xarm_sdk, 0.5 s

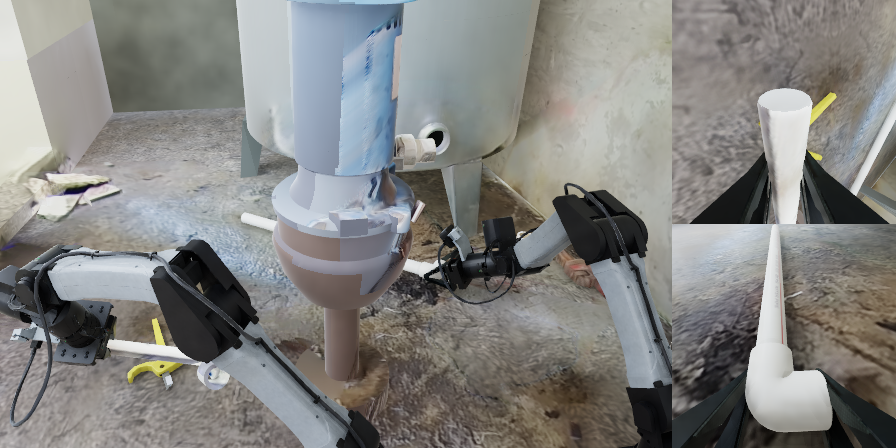R 544 -43 25, 56 70 -45, 77 -64 -3, 55. L 293 636 105, 50 -10 -86, 83 -21 51, 25. Camera -447 335 748, 86 -12 -50, -14 -99 0
right.set_servo_cartesian([543.9, -43.3, 24.9, -175.8, -63.5, 46.5])
right.set_gripper_position(478)
left.set_servo_cartesian([292.9, 636.2, 105.4, 149.2, -1.3, 76.6])
left.set_gripper_position(217)

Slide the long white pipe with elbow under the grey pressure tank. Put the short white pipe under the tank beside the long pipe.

right.set_servo_cartesian([570.8, -54.6, 45.1, -177.6, -61.9, 19.2])
right.set_gripper_position(121)
left.set_servo_cartesian([424.3, 595.5, 120.6, 119.9, 6.6, 77.1])
left.set_gripper_position(0)
